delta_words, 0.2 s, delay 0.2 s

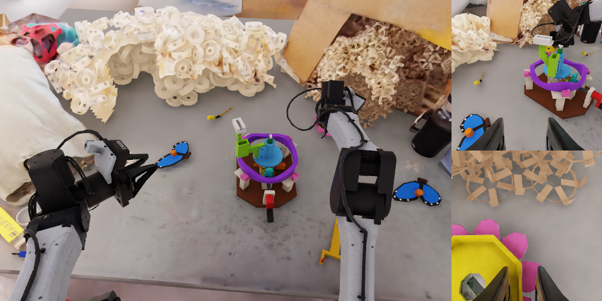R 370 711 668, 52 69 51, 71 -1 -71, 21. L -169 528 386, 73 18 67, 68 0 -74, 33. Camera 752, 0 78 62, 100 0 0

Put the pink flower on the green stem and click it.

R left 1 down 2 ccw 1 tipleft 1 close 3 L right 0 tipaway 0 open 1
